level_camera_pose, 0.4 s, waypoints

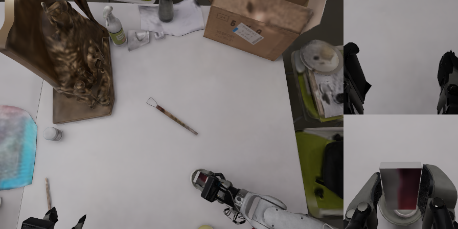R 107 799 -41, -75 53 40, 47 -1 88, 41. L -314 698 -143, 14 64 76, 98 0 -18, 80. Camera 940, 0 97 25, 100 0 0
R527700240425553540547499588041 L421674214514564576598500482080

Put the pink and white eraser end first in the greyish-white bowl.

R527705239425553540547499588000
